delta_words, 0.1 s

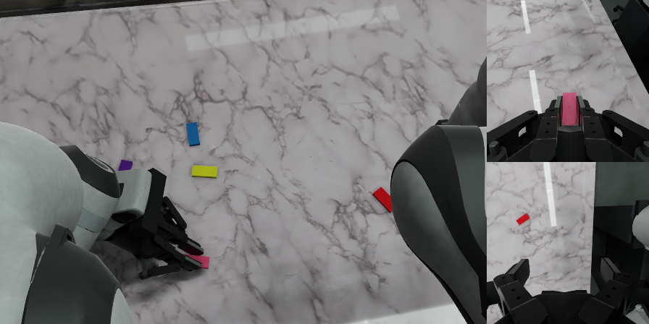R 221 643 238, -1 100 -4, 10 -4 -99, 85. L -81 895 263, 65 74 -18, -8 -16 -98, 17. Camera 945, 0 91 43, 100 0 0

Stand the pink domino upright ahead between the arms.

L right 13 up 40 away 1 tipnear 13 ccw 9 tipleft 8 close 17
